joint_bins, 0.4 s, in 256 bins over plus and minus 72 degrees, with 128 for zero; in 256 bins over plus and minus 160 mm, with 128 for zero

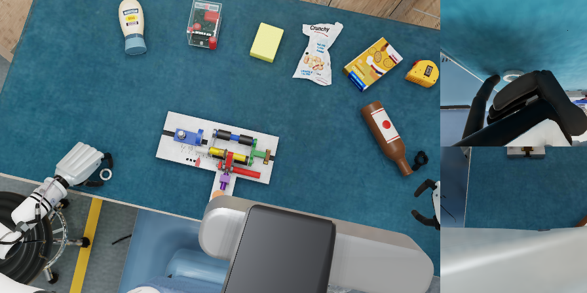R joints 3 -39 25 -105 -86 39 20, 335 -420 191, 4 57 -82, 100 -6 1, 29, tips -31 79 135, -35 123 134, -30 80 72, -46 83 67, -64 89 60. L joints -11 -79 -2 -71 105 57 -14, 272 337 10, -15 -63 -76, 97 -24 1, 40, tips 35 72 136, 39 128 134, 32 81 71, 49 85 65, 65 90 57. Camera 194 1 1125, 19 4 -98, 20 -98 0

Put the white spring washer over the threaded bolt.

128 128 128 128 128 128 128 80 128 128 128 128 128 128 128 128 128 128 128 128 128 128 128 128 128 128 128 128 128 128 92 128 128 128 128 128 128 128 128 128 128 128 128 128 128 128
